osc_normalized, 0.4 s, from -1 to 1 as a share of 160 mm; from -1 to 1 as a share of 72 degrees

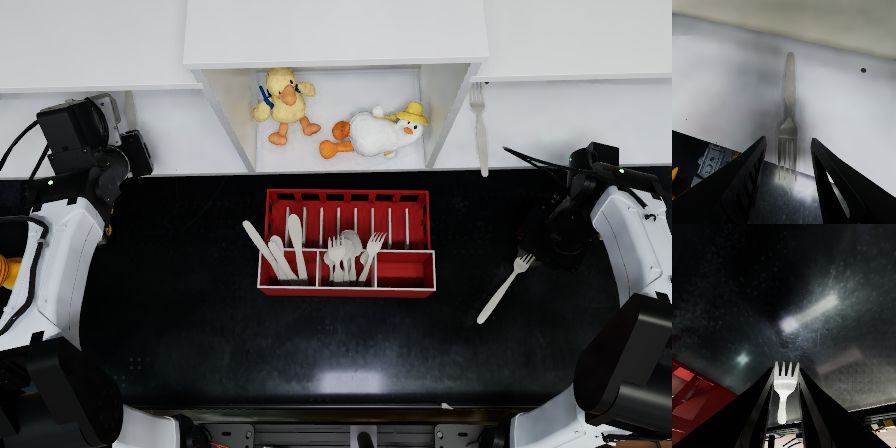R 307 -320 56, -13 12 -98, -62 -79 -1, 22. L 477 358 140, 62 17 -77, 26 -97 0, 45. Camera 147 -3 848, 27 2 -96, 0 -100 -2

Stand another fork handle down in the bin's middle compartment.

[0.049, 0.503, 0.449, -0.165, -0.137, 0.275, 0.60, 0.000, 0.000, 0.000, 0.000, 0.000, 0.000, 0.01]
